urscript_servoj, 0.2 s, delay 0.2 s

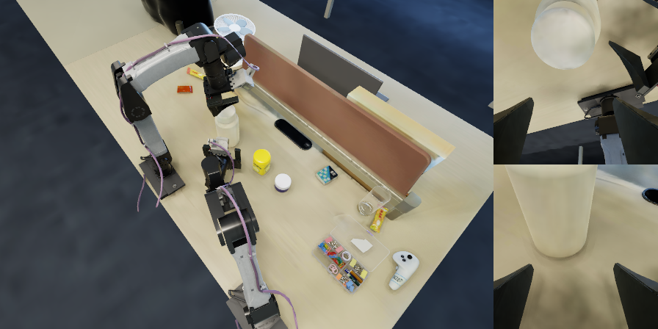R joints 74 130 66 57 33 1, 243 206 71, 75 65 -11, 66 -75 4, 87. L joints -8 92 102 -91 -1 20, 264 289 248, 17 0 -99, -46 -89 -8, 87. Camera -23 -273 877, 30 41 -86, 79 -61 -1
servoj([1.2932, 2.2725, 1.1530, 0.9946, 0.5695, 0.0238]) # right
rq_move(1) # right
servoj([-0.1401, 1.5978, 1.7767, -1.5866, -0.0231, 0.3429]) # left
rq_move(1) # left

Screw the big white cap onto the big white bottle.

halt
